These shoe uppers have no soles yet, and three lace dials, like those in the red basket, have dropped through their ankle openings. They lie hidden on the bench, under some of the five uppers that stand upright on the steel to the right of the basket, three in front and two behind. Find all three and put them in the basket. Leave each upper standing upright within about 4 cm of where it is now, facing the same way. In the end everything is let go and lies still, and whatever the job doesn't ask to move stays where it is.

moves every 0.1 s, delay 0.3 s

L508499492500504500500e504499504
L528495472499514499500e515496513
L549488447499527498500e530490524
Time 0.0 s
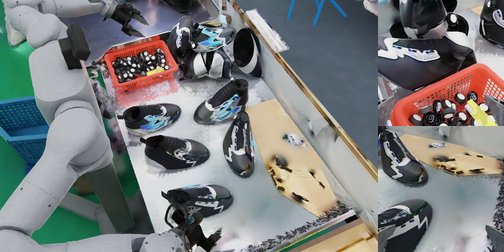C554 R518736336558557558572498430082e409671292 L453738553582557492489501401083e355676502

L554482432500536499500e542481531
L542479429502540502500e547471530
L522479439505539505500e546463524
L505482457508534507500e539460516
L495487472507525508500e530464509
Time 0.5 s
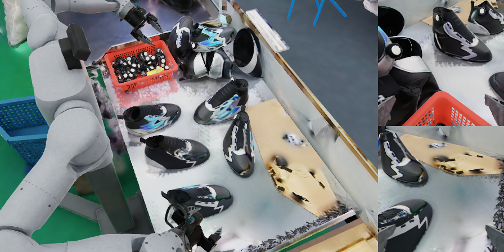C554 R518736336558557558572498430082e409671292 L470733530572556459451500413083e366671510

L492490488506515506500e518473504
L498492498503506502500e508487501
hold
hold
hold
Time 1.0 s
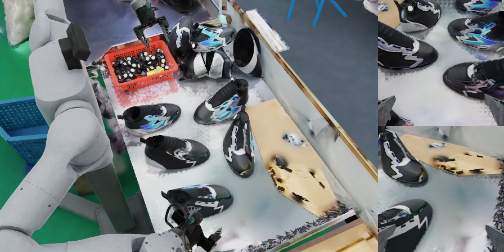C554 R518736336558557558572498430082e409671292 L471726514542567439418500443083e382656516

hold
R499500508500497499500e504501499
R497499529499487497500e514505495
R491498558498473495500e529509491
R482497580497460493500e544511488
R468498588494450490500e556511489
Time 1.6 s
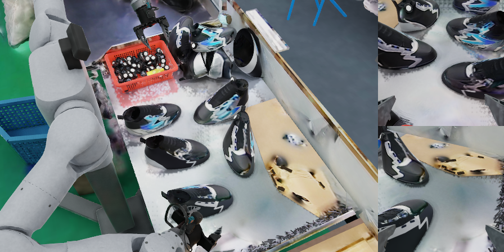C554 R518736338557556560574496433082e411672292 L471726514542567438417500444083e382655516

R454502582491443488500e565507492
R444507564486438486500e571501496
R443514537481436484500e574493502
R452519508476436483500e573484508
R470521482472440482500e568477513
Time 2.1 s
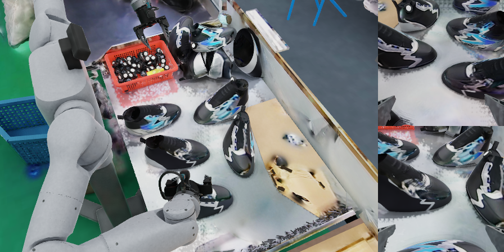C554 R501738374506561579597479509082e433675288 L471726514542567438417500444083e382655516

R492516464471446481500e560472517
R511509457472453481500e548470518
R521502458475462483500e538472518
R520499467480472488500e527477515
R520494479487483490500e517482510
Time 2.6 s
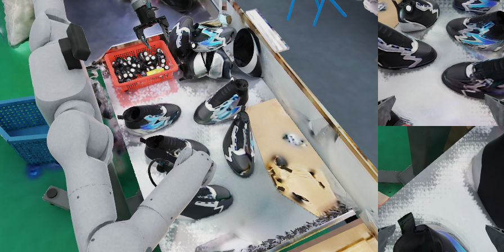C554 R486747369470593523532487594082e464667291 L471726514542567438417500444083e382655516

R512494493494493495500e508491505
R502498499
hold
hold
hold
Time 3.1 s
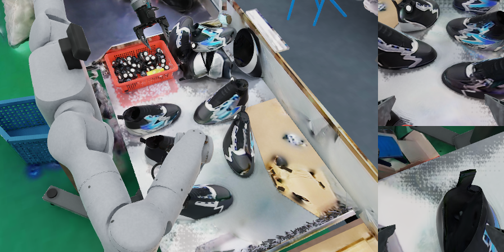C554 R493747357483598491498509600082e475659297 L471726514542567438417500444083e382655516

hold
R500506499500500500460
R499512498500500500460
R498515497500500500463
R497515497500500500482
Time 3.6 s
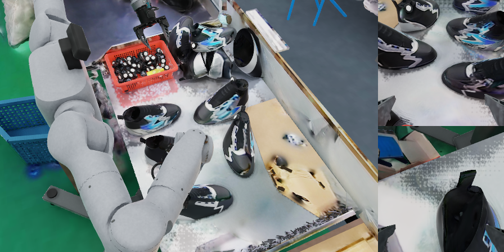C554 R493747357483598491497509600076e475659297 L471726514542567438417500444083e382655516

R497515497500500501493
R498514497
R498513497
R497513497
R497513497
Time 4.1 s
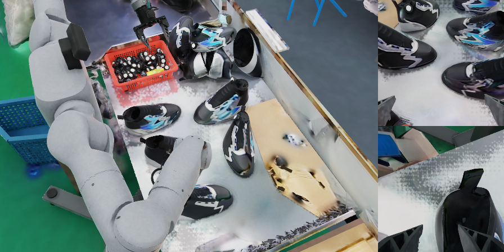C554 R492754357483598491498508600032e476659298 L471726514542567438417500444083e382655516

R497512498
R498510498
R498509498
R498508498
R498506498
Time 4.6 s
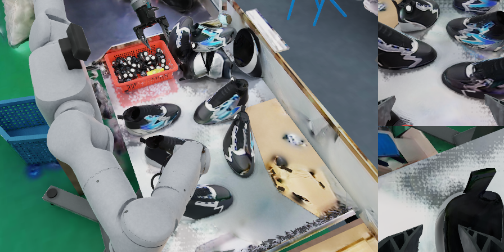C554 R491760356483598491497508600032e478659299 L471726514542567438417500444083e382655516

R499504499500500500469
R500502500500500500469e503496502
R500501499500500500483e502496502
hold
hold
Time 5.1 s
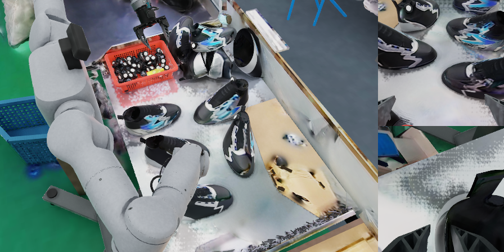C554 R491763356483598491497508600012e480658300 L471726514542567438417500444083e382655516

hold
R501494500
R501488500
R500485502
R500484502
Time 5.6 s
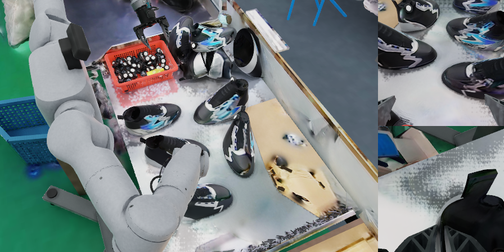C554 R491762355483598491497509600006e480658300 L471726514542567438417500444083e382655516

R500486502
R501492503
R501497503
hold
hold
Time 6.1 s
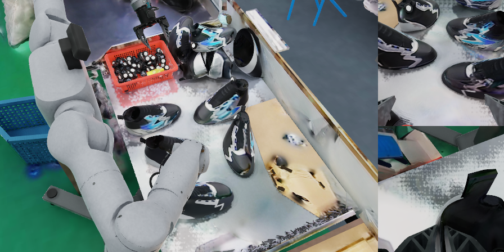C554 R491756355483598491497509600006e476659297 L471726514542567438417500444083e382655516

hold
R505499499e501499501
R518499493499500500496e504496503
R536496485e508493506
R551492481498500500496e511489509
R560486479e514487512
R560482480e514487513
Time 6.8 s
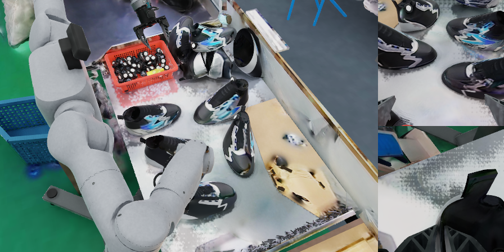C554 R495755353482598491497509600006e477658298 L471726514542567438417500444083e382655516

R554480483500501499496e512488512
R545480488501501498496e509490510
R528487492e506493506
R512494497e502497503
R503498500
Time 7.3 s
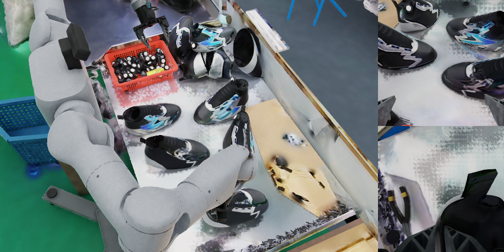C554 R524747344482598490497509600006e482652303 L471726514542567438417500444083e382655516

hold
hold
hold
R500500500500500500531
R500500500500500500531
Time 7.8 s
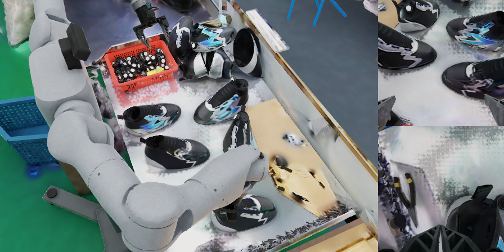C554 R527745343483598491498509600000e483651304 L471726514542567438417500444083e382655516

R500501499500500500522
R500501499
hold
hold
hold
R501506502
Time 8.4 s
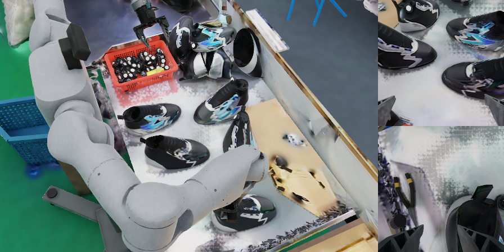C554 R527745343483598490497509600031e484651305 L471726514542567438417500444083e382655516

R502511503
R503514503
R503514503
R502515504500499500500
R502515504
R502515503
R502510502
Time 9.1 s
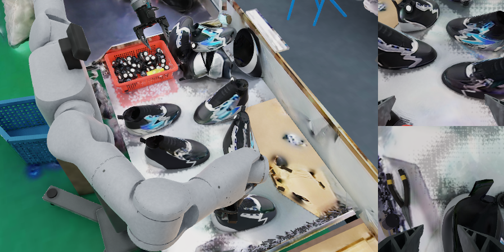C554 R528751345483598491497508600031e486651307 L471726514542567438417500444083e382655516

R500510500
R499511500
R497513499
R497512499
R498509499
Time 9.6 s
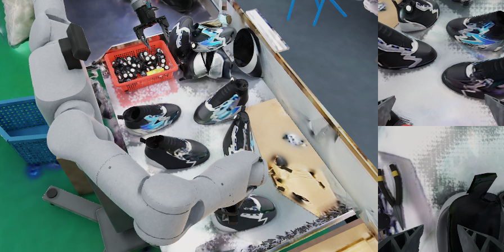C554 R529758346483598491497508600031e489653310 L471726514542567438417500444083e382655516

R499508499
R499508499
R499506499
R500503500500500500470e503497504
R501500501500500500470e503496504
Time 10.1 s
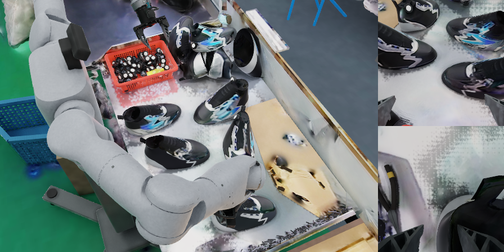C554 R528762345483598491497508600031e490654310 L471726514542567438417500444083e382655516

R501499499499499500483
hold
hold
hold
R500494500
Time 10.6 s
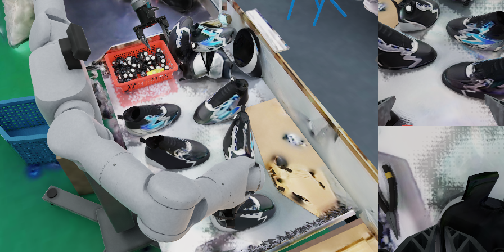C554 R528763345483598491496508600006e491653311 L471726514542567438417500444083e382655516

R500488500
R500485501
R500485500
R500486501
R500492501
R499498501
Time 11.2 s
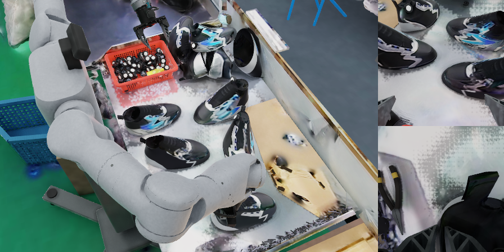C554 R528759345483598490496509599006e490652310 L471726514542567438417500444083e382655516

hold
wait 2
R499489500e496496497
R500469500e491489493
R502462501e489488492
R504477503e493493495
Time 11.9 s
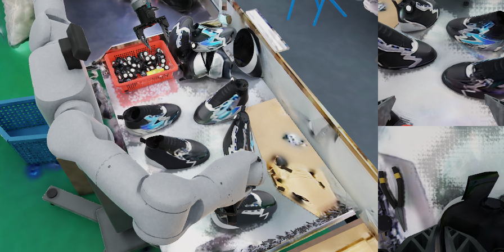C554 R527755345482598490496509600006e488650309 L471726514542567438417500444083e382655516

R502493502
hold
hold
hold
L500501500e499501500
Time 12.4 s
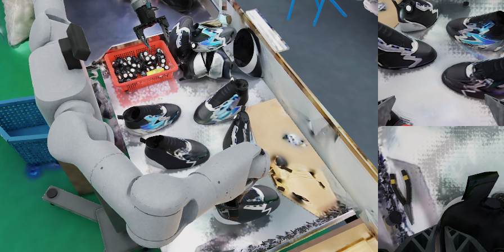C554 R528745345483598491496509600006e486648307 L471726514542567438417500444083e382656516

L502503502499496499500e496504499
L504506504497491498500e491509498
L505509505495488498500e488514497
L508512505493485497500e486518497
L511517504492482497500e485523495
L513523501490480497500e485529494
L516527496488480498500e487535493
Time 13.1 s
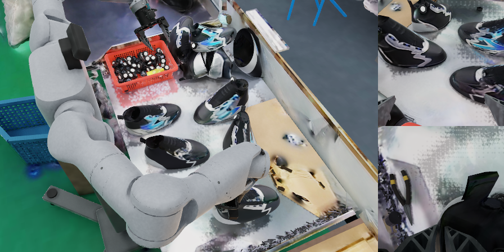C554 R528745345483598491496509600006e486648307 L474729516554562443428499431083e379660516

L518534488486481500500e489547491
L529540479483479501500e491564487
L539552463479478502500e493584482
L544559444478481505500e495603476
L540553426482492509500e488621466
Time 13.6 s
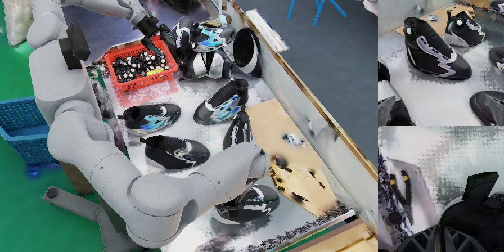C554 R528745345483598491496509600006e486648307 L482736517571551452449491415083e379664516

L545535420486498508500e477635456
L548526405488503508500e467650448
L545519393491507509500e454663443
L539510384495512508500e439673442
L531501380500515507500e428680446
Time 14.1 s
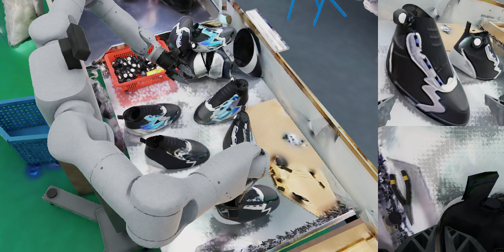C554 R528745345483598491496509600006e486648307 L509757483579543455474457413083e413665516

L522494382504517506500e420684454
L511489386507519504500e419684461
L501489397511520502500e422682469
L492490408514520501500e426678476
L486492422516519499500e432672483
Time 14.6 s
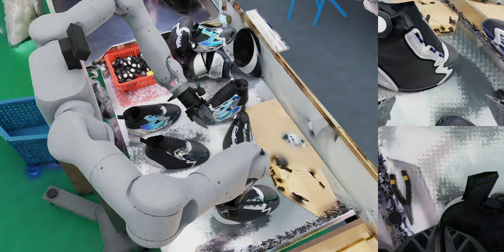C554 R528745345483598491496509600006e486648307 L523759433562552442463454419083e445663502

L483494437517518497500e437666489
L482497451517516496500e441659495
L483499463516514495500e445652501
L485501473515512495500e448646507
L488502482513510496500e449641512
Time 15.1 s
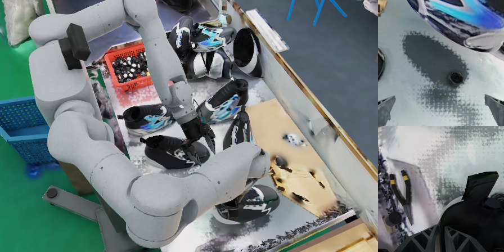C554 R528745345483598491496509600006e486648307 L517757393543571444435481426083e460662485

L491501488509507497500e449638518
L495500494505504498500e447637524
L497500497e445637528
Le444637529
Le444637530
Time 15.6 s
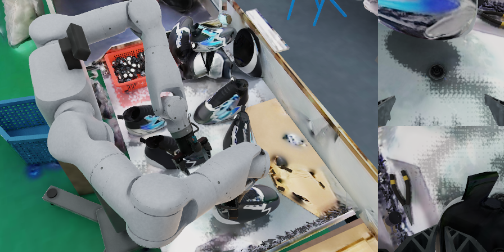C554 R528745345483598491496509600006e486648307 L511757385540579453424499435083e465662477

Le444637530
Le444637530
L502500505e499498502
L508499518503500499500e497492506
L517496540506500497500e493483513
L524492560508500495500e487473520
L528487580510499495500e481466525
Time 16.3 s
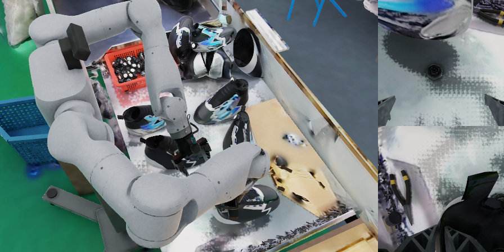C554 R528745345483598491496509600006e486648307 L511757386539579453423500436083e464661478

L528479595511497495500e474460529
L526470608512496496500e466456531
L519462616512495496500e457455531
L510453621512493497500e449456530
L496448619510492498500e440459528
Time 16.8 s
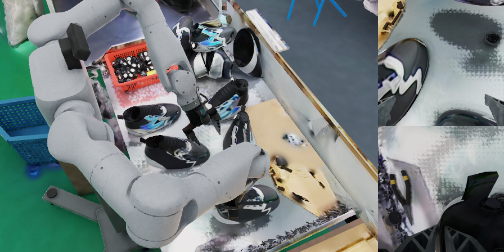C554 R528745345483598491496509600006e486648307 L524750425545583467424516437083e452645489

L483445613507491499500e433466526
L470447603503491500500e428475523
L460451589500491500500e426484519
L453459573497491500500e427495516
L450468555494493500500e430505513
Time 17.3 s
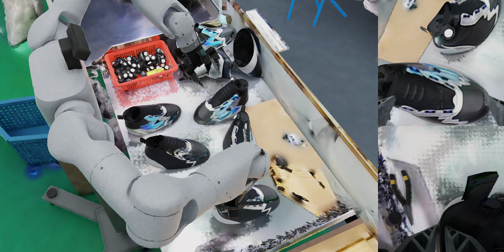C554 R528745345483598491496509600006e486648307 L519726481549586484431527432083e425628503

L451476537491495500500e436515511
L454484521489497500500e444522509
L460491508488499500500e452527507
L467495498488501500500e462530506
L474498491488502500500e470530505
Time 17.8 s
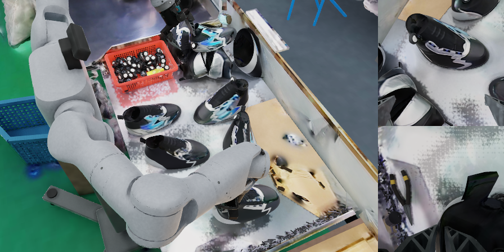C554 R528745345483598491496509600006e486648307 L497712505548586481437519425083e395628510

L481499488489503499500e478528504
L486500487491504499500e485524503
L491500489494503499500e490519502
L495500492496502500500e494512501
L498500496e498505501
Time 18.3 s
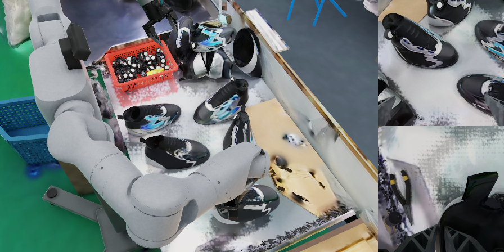C554 R528745345483598491496509600006e486648307 L481711503546580461433502426083e379641513

hold
hold
hold
hold
hold
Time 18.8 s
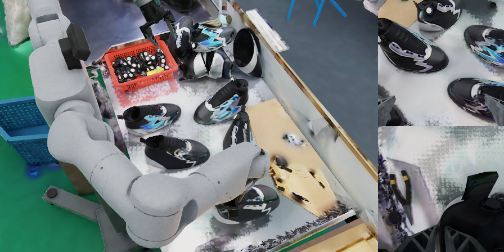C554 R528745345483598491496509600006e486648307 L480711500545579458432500427083e377646513

hold
L500501501500499499500e498502500
L502506503498497499500e497509501
L504513505496494498500e497518503
L507520507494491498500e496528504
L510528506491490498500e498537504
L515534501489490497500e501544504
L517544493488489499500e505551502
L525547479487491499500e513555500
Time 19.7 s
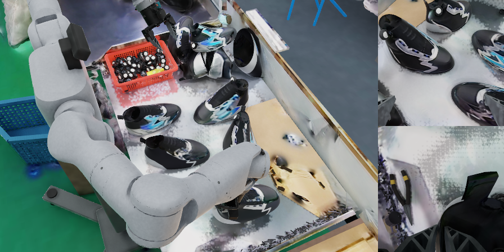C554 R528745345483598491496509600006e486648307 L482717503551575458439497421083e376655514

L529551467487493500500e520558497
L534555450487497502500e530559494
L540551433488501502500e540557490
L543546418490504503500e549553486
L542539404493508503500e556546482
